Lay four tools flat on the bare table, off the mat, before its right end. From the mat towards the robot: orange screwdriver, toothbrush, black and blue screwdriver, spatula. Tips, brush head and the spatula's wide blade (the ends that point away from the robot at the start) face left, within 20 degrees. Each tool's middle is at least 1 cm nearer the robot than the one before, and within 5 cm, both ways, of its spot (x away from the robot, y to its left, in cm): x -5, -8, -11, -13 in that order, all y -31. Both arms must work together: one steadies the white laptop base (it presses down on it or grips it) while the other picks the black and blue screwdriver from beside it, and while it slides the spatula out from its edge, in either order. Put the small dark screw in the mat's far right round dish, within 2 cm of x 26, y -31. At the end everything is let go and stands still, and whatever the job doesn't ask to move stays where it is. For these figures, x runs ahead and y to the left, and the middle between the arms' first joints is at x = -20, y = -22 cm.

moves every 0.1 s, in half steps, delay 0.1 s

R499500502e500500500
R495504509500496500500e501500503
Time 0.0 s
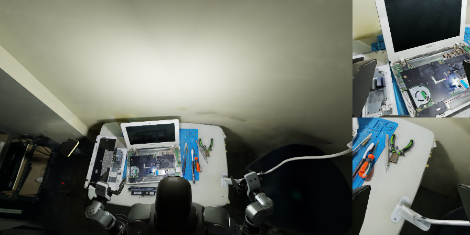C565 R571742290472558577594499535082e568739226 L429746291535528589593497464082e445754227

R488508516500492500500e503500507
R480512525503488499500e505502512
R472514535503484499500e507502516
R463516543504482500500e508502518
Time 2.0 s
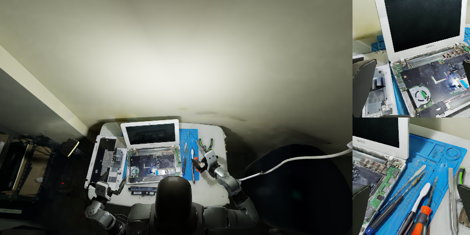C565 R526767318448549570585522548082e573738247 L429746291535528589593497464082e445754227

R495564485472524500500e502492520
R504562481473524495500e503492518
R513558482476524493500e502492515
R517552480477522491500e502492515
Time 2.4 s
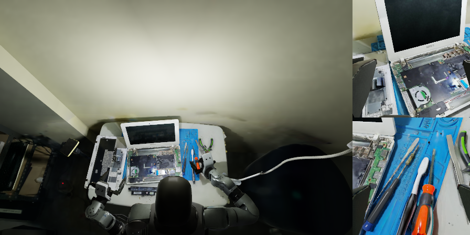C565 R527780314460562568592526530082e574737251 L429746291535528589593497464082e445754227

R518544481480520490500e502492513
R517536482485516491500e503494511
R514524488489512491500e502496508
R510512494494508494500e501496505
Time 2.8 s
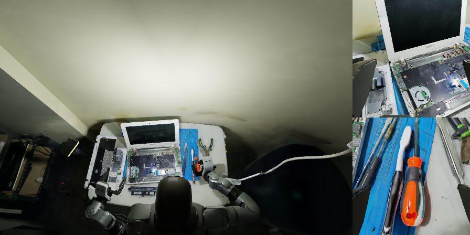C565 R530788310472572563596522517082e574736252 L429746291535528589593497464082e445754227

Re501498503
R501494505
R498490508
R498490508
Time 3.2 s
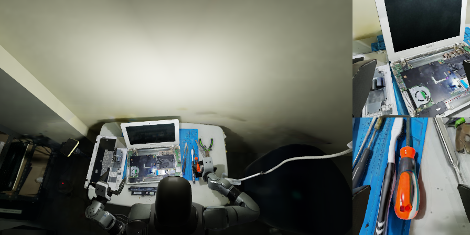C565 R531789310474574562597521515082e574736252 L429746291535528589593497464082e445754227

R498490508
R498490508
R498490508
R498490508
R498490508
R496490507
R496490507
R497492505
R497494505
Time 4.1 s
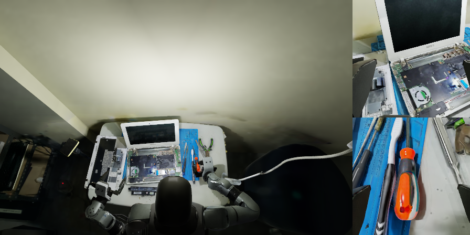C565 R531788310474573563596521516082e574736253 L429746291535528589593497464082e445754227

R497494505
R497494505
R498494503
R498494503
R498496503
R498496503
R498496503
R498496503
R499496502
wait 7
R495506497500500500463
R491512492500500500463
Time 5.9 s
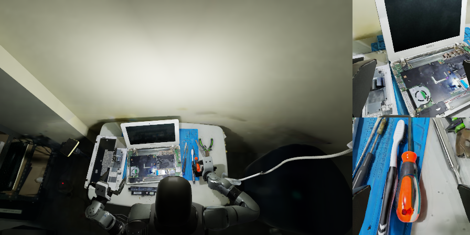C565 R531788310474573563596521516069e574736253 L429746291535528589593497464082e445754227

R489520491500500500474
R492530493500500500492
R495532497
R496532495
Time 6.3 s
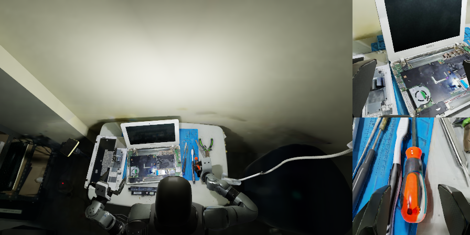C565 R529791310473572564596522515044e573738252 L429746291535528589593497464082e445754227

R496524495499500497486
R499518495499500497486
R499512495498500499463
R499508497498500499470
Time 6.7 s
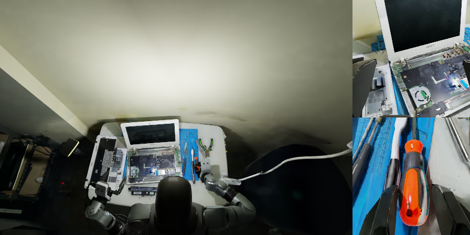C565 R528794310474572564596522515028e571740252 L429746291535528589593497464082e445754227

R499502495498500499474
R500498496498498499474
R503480495500488500474
R507460497501480498490
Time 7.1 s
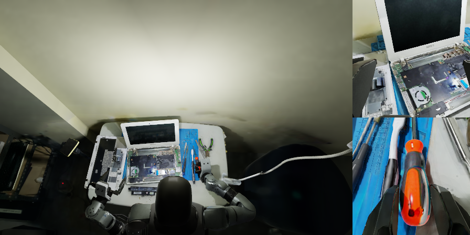C565 R529793309474573563596521517028e573737252 L429746291535528589593497464082e445754227

R511450481507454497490
R511452462509430496490
R519470437511416493490
R518486422511412493490
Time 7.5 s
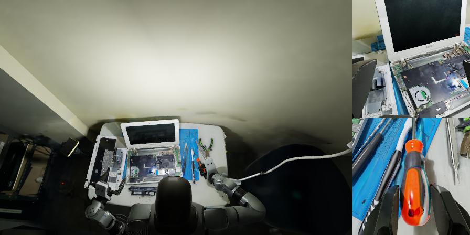C565 R534785304456572553586516549028e578726251 L429746291535528589593497464082e445754227

R522494413514412492490
R528498410512412491490
R528510417513412489490
R526522425513410489490
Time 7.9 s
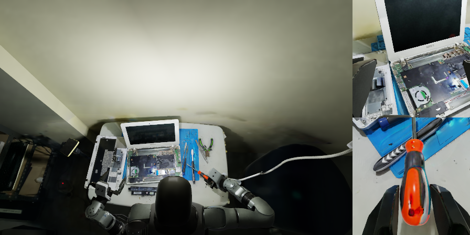C565 R538784289437572530549507587028e581718247 L429746291535528589593497464082e445754227

R521544445511422490490
R515560463506432490490
R512558479502460492490
R517550482498482492490
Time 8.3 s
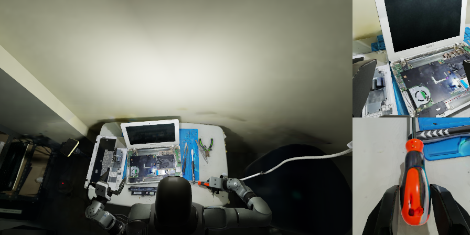C565 R539791284432573508510499599028e580723248 L429746291535528589593497464082e445754227

R515536486496496495490
R510526492
R507516492
R508516491
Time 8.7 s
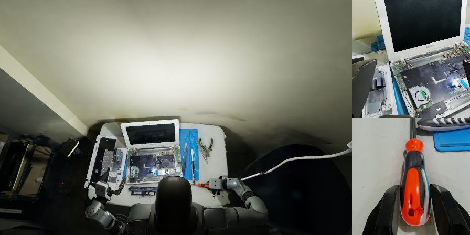C565 R539794283432573506507499600028e579727249 L429746291535528589593497464082e445754227

R508514491496502495490
R508514491496502495490
R508514491494502494490
R509514489494502494490
R509514489496502495490
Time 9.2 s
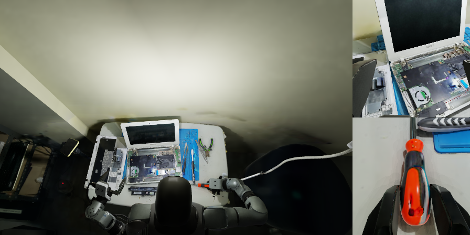C565 R539794283432573506507498600028e579727249 L429746291535528589593497464082e445754227

R509514489495502497490
R509514489495502497490
R509514489493504496514
R507514488493504496512
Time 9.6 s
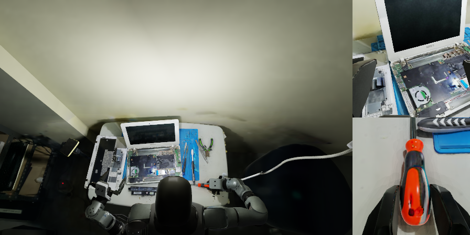C565 R539795283432573506507498600029e579727249 L429746291535528589593497464082e445754227

R509514489493502496509
R503508490
R505508491
R504506493
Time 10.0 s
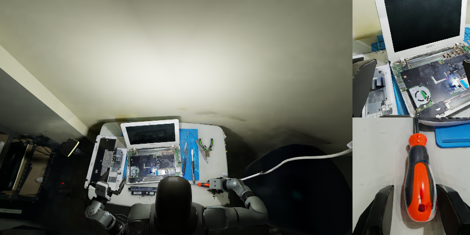C565 R540796283433574506508499600038e579727249 L429746291535528589593497464082e445754227

R504496493
R504486493
R500462496498516499500
R500444500498530499500
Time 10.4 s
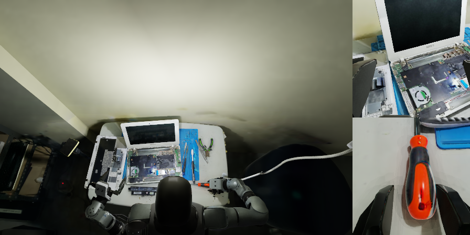C565 R541793282434574506509500600038e579723248 L429746291535528589593497464082e445754227

R484444519497554501500
R470454538498572503500
R458476554498584503500
R455492564496586502500
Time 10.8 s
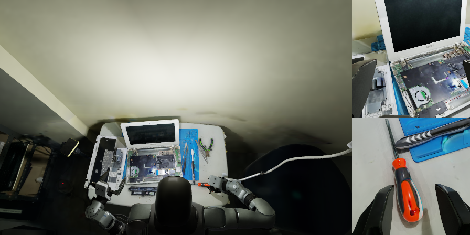C565 R537784289440574532546498589038e580718247 L429746291535528589593497464082e445754227

R455502568493584500494
R459506564492584498494
R462508561490582497493
R464510557490582497500
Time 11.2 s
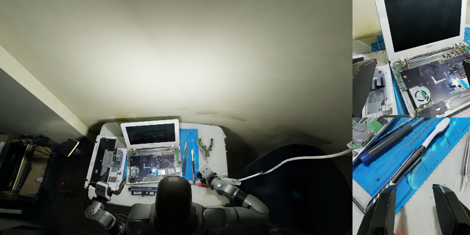C565 R527782303463571559584500554031e576730252 L429746291535528589593497464082e445754227

R470518554491582495500
R478528552490584494500
R493540531492560493500
R504546509494536494500
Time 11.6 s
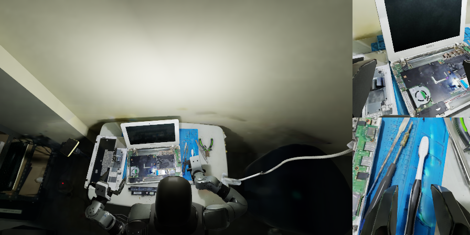C565 R519785313492574567599503510030e564746259 L429746291535528589593497464082e445754227

R513532498498514492500
R503516499
R499506497
R497504498
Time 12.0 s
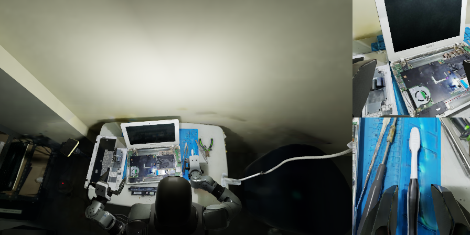C565 R522789313499575567600499503030e560749259 L429746291535528589593497464082e445754227

R494502499
R495502497
R495502497
R494502499
R494502499
R495502497
R495502497
R494502499
R494502499
R495502497
R495502497
R494502499
R494502499
R495502497
R495502497
R494502499
R494502499
R495502497
R495502497
R494502499
R492502498
R494510494500504500500
R494518490502508501500
R495528492500506500500
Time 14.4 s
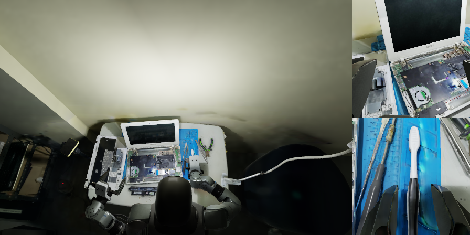C565 R521790313500574567600500500030e559750258 L429746291535528589593497464082e445754227

R498532496
R495532497
R493530496
R493522496500498500485
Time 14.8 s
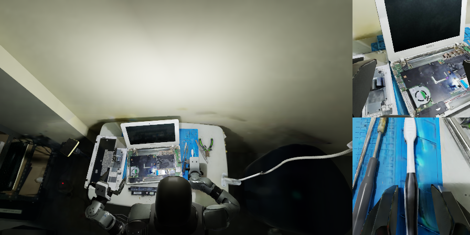C565 R522795313502574567600499498030e558751257 L429746291535528589593497464082e445754227

R493516496500498500485
R493510496500498500478
R491506495500498500484
R492506493500496500485
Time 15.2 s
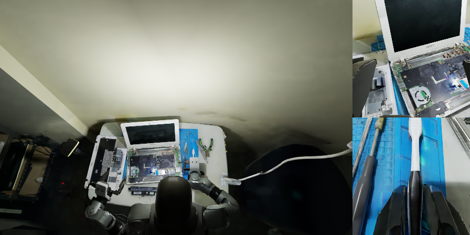C565 R522796313503574567600499497016e557751257 L429746291535528589593497464082e445754227

R492506493498496499485
R492506493497496501485
R493498491
R492490493
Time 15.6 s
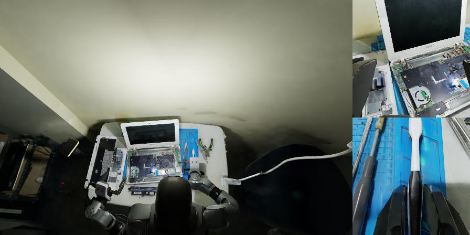C565 R522796313502574567600499498016e559750257 L429746291535528589593497464082e445754227

R491462492500478500490
R488436493500460500490
R482438464499432502490
R472452430497414505490
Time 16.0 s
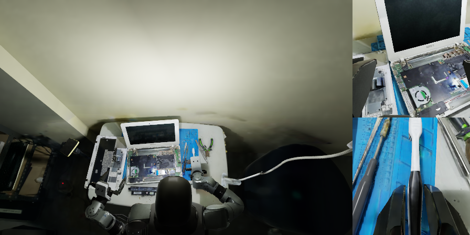C565 R523787312490574567598497518016e565744257 L429746291535528589593497464082e445754227

R474476399497406505490
R467488383497404505490
R469496377500404504490
R472496379501404505490
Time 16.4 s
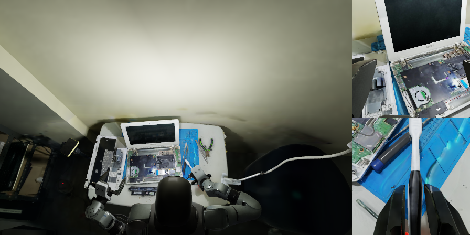C565 R521785294457576549574498567016e576731253 L429746291535528589593497464082e445754227

R477508386500404504490
R480520397500404504490
R487546427498416503490
R498566457498428499490
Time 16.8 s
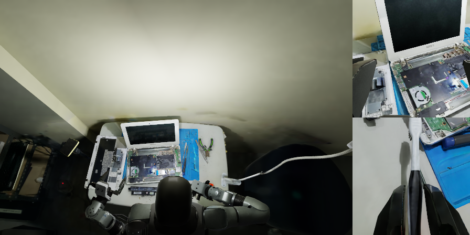C565 R518787277435574519527499596016e579725251 L429746291535528589593497464082e445754227

R503564476497456498490
R507556481498480496490
R507540484497494498490
R503530488
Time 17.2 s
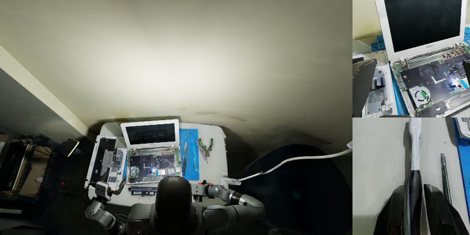C565 R517796276433574508510498600016e577730252 L429746291535528589593497464082e445754227

R503518488
R501512487
R504510486
R504510486
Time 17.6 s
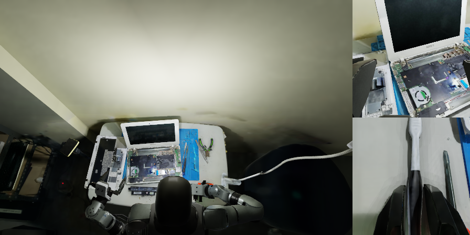C565 R517797276433573508509498600016e577731252 L429746291535528589593497464082e445754227

R503510488
R503510488
R504510486
R504510486
R503510488
R504510486
R504510486
R503510488
R504510486
R504510486
R503510488
R504510486
R504510486
R504510486
R504510486
R504510486
R504510486
R504510486
R504510486
R503510488495500497514 L515526523493500503487
R504508489495500497508 L528552542487500506486
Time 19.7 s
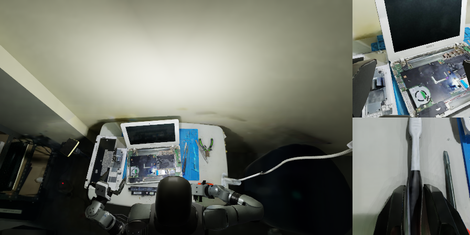C565 R517797276433573507509498600018e577731252 L430747292536529589593496464077e446755228

R504496489495500497505 L538570557480500509478
R504484489 L541572559479502511485e503506511
R501454494496520500500 L543574561479502511479e500506516
R493426500496540507500 L546576560479502511485
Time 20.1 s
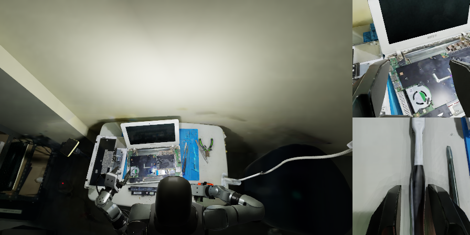C565 R519795275434575508511500599024e578728252 L436759302534541585593497464049e447756231

R489430526494564510500 L545574562479502511478
R482446550493580512500 L543576561478500510485
R484472579491588511500 L539580556478500510478
R486488590489590510500 L536586549478500510484
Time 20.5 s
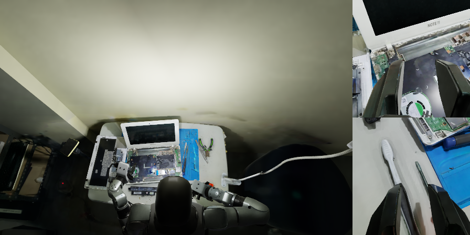C565 R517784284440571536553503584024e578727250 L443772312531553579594498465022e447758236

R489498596489590507500 L526580534479502511490
R496502597489592507500 L518572525482502510500
R500504598487592506500 L511562513488502509500
R505506598488592505500 L506554510490502508500
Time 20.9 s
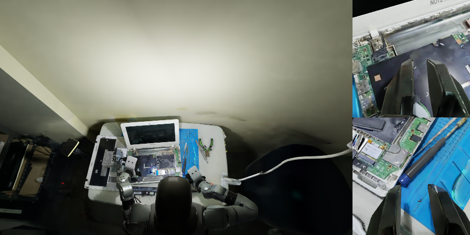C565 R513783302462570561590512543024e569741254 L447786317528564572594498465012e448760241

R504512595488592505500 L505538508495502504500
R503518593490594506500 L505524508
R505532561492570502500 L505516508
R508542530496546500500 L505512508
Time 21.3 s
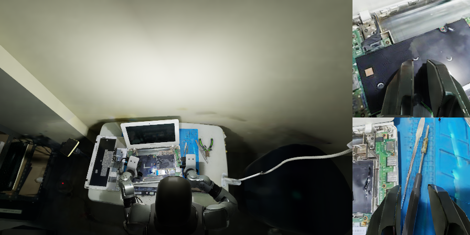C565 R511786317492573568598518492024e555752260 L447792317527566570594498465012e449760242

R510528511499522497500 L505512508
R499510502501508498500 L504514505
R496500502 L503512502
R495498501 L503512499
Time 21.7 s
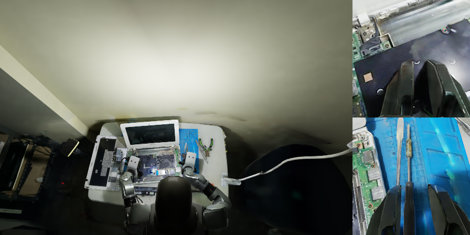C565 R514790318502574567597515481024e550754260 L447793318528564572593500464012e449760242

R493498500 L502512497
R491496499 L502510497
R491496499 L503510495
R491496499 L503510495
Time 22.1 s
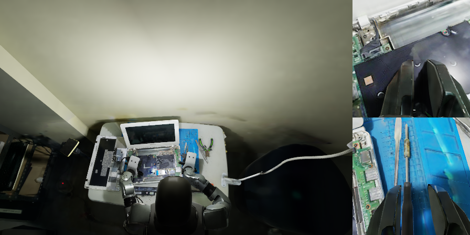C565 R514790318502574567597515481024e550754260 L447793318528564572593500463012e449760242

R490496501 L503510495
R490496501 L502510497
R493496500 L503510495
R495496501 L503510495
R495496501 L503510495
R495496501 L503510495
R495496501 L503510495
R495496501 L503510495
R495496501 L503510495
R495496501 L503510495
L503510495
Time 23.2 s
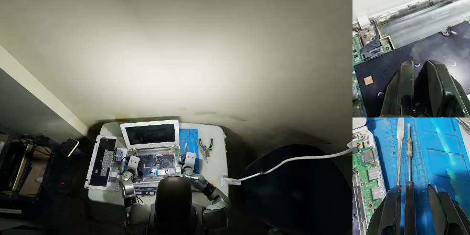C565 R513790318501574567597515481024e549754260 L447793318528563572593500463012e449760242

L503510495
L503510495
L503510495
L502510497
L503510495
L503510495
R497508501 L503510495
R494518499 L503510495
R496528500 L503510495
R497534501 L503510495
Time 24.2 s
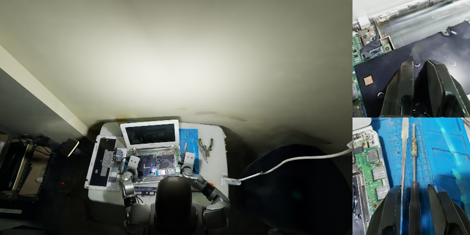C565 R511791319500573568597516482024e548754260 L447793318528563572593500463012e449760242

R498536499 L503510495
R499534497 L503510495
R502524497498500499488 L503510495
R502518497498500499488 L503510495
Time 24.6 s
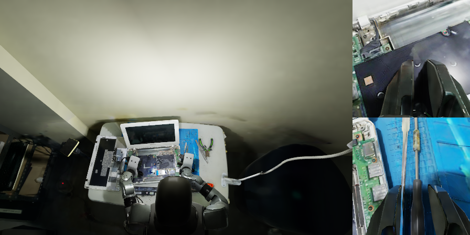C565 R511796319501573568597516482019e547755260 L447793318528563572593500463012e449760242

R503512495498500499482 L503510495
R503508495498502499487 L503510495
R501508494498500499493 L503510495
R501508494498500499493 L503510495
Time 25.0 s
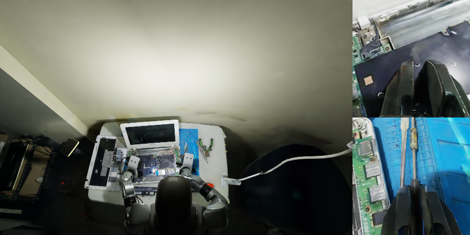C565 R511796319501573569597516482008e547755260 L447793318528563572593500463012e449760242

R501508494497500501493 L503510495
R503500495 L503510495
R504494493 L503510495
R508466491498484499493 L503510495
